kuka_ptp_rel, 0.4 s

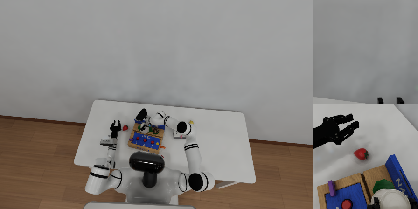R joints 98 99 2 49 126 -36 -189, 435 77 152, 22 34 -91, 85 -52 1, 54. L joints -20 -118 161 14 -83 74 -8, 468 302 125, 100 -1 2, -1 -99 11, 28. Camera -112 -28 1396, 51 1 -86, 4 -100 1

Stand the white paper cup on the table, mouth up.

R: PTP_REL {A1 2.50, A2 -4.10, A3 0.93, A4 3.35, A5 1.02, A6 -2.25, A7 1.34}
R: GRIP(45.4)
L: GRIP(27.8)
